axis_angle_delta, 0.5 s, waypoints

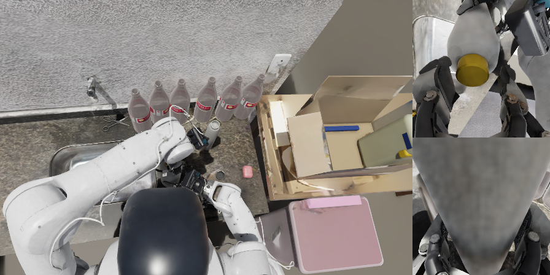R 335 -34 135, 48 87 -6, 88 -48 1, 84. L 328 -40 284, 0 -2 -100, -91 -42 0, 52. Camera 102 -21 1194, 32 -15 -94, -8 -99 13

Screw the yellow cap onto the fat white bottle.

right position: 0.0 0.0 0.0; rotation: 0.71 0.68 -0.16 0.1; gripper: 4.5
left position: 0.2 0.1 0.1; rotation: 0.00 0.01 1.00 56.3; gripper: 5.3
